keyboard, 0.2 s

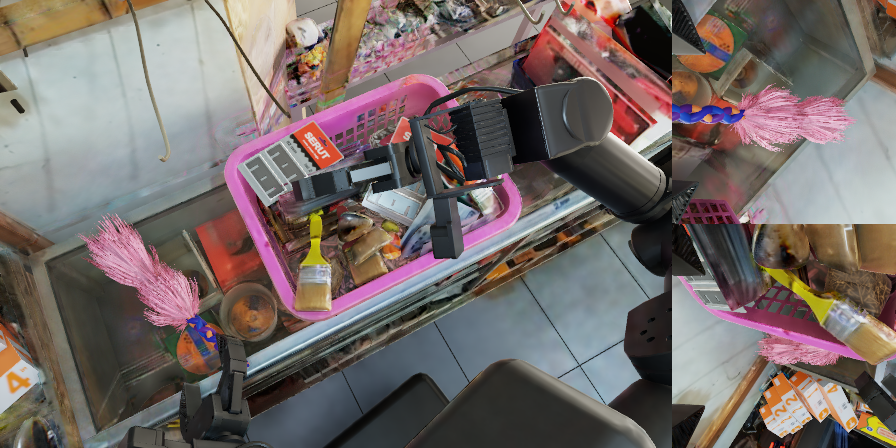R -42 615 298, -86 51 3, -45 -74 -51, 103. L -201 779 91, -32 55 77, 54 -56 63, 103. Camera 840, 0 93 37, 100 0 0

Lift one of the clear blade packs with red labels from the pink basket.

R> a11 f3 w1 i7 q5 l1
